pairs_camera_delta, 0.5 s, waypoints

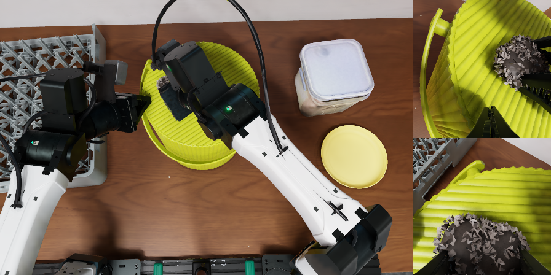R -65 -109 669, -42 -30 86, 79 -59 18, 44. L -126 -76 663, 60 -36 71, 79 14 -60, 0. Camera 885, 0 -32 -95

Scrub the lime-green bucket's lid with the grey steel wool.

R: position x=+35 y=+3 z=+8 rotation rx=-1.9 ry=+0.8 rz=+0.5 grip=-6 | L: position x=+0 y=+2 z=+7 rotation rx=-1.8 ry=-0.4 rz=+0.0
